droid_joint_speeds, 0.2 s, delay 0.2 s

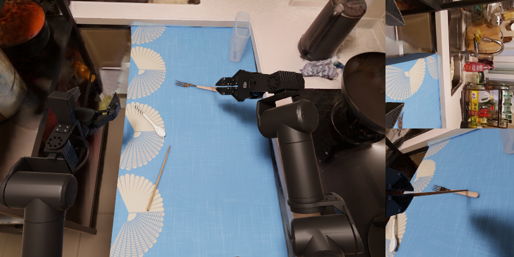R joints -33 -17 10 -85 -136 -2 -74, 620 -154 178, 49 47 -73, -83 0 -55, 5. L joints -2 9 0 -118 9 42 -6, 591 214 204, 95 -17 -27, -17 -99 3, 108. Camera 148 -1 843, 44 -8 -89, -3 -100 7

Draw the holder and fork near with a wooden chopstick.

[0.29, 0.07, 0.41, -0.69, 0.36, -0.98, 0.04, 1.00, 0.00, 0.00, 0.00, 0.00, 0.00, 0.00, 0.00, 0.00]
